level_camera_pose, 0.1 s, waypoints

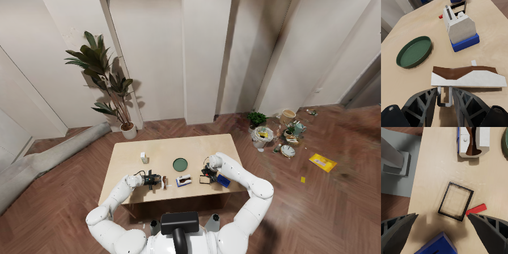R 140 1132 535, -18 98 -2, -30 -4 95, 71. L -249 1206 556, 72 60 35, 11 39 -91, 20. Camera 1257, 0 73 68, 100 0 0
R535783384482598498470496595071 L438801389572560535511539409020

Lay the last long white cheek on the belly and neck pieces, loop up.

R535783384483599498470497595070 L439797386572559536496555416000
